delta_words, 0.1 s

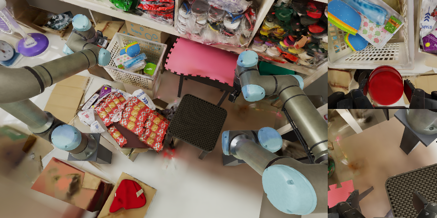R 389 905 473, 21 98 -2, -68 13 -72, 88. L -417 894 809, -10 93 36, -41 29 -86, 63. Camera 1064, -1 92 40, 100 2 0

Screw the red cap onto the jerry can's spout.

R right 0 L left 62 down 10 away 39 tipaway 3 ccw 13 tipright 2 close 20
